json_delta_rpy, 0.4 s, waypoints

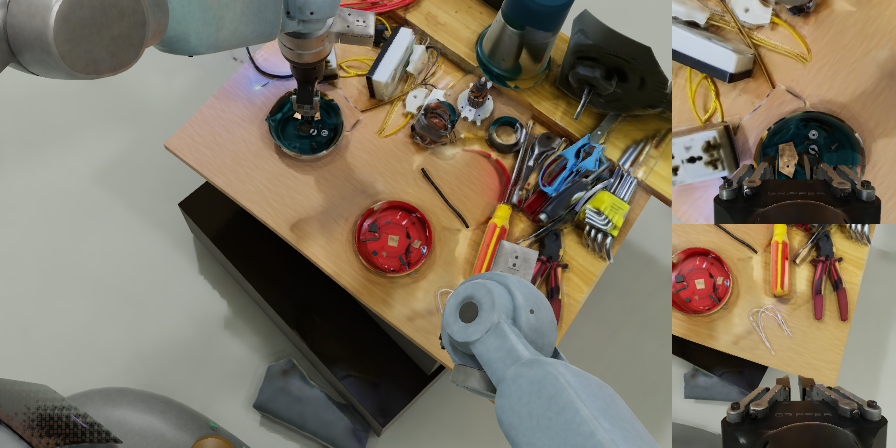R 422 -229 133, 17 0 -98, 25 -97 5, 11. L 626 164 22, 0 0 -100, -87 -49 0, 30. Camera 154 -204 1098, 30 20 -93, 56 -83 0

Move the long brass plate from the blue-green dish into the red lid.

{"right": {"position": {"x": 0.0, "y": 0.1, "z": 0.0}, "grip": 0.10}, "left": {"position": {"x": 0.8, "y": 1.9, "z": -5.4}, "rotation": {"roll": 0.3, "pitch": 0.0, "yaw": 0.1}, "grip": 0.30}}
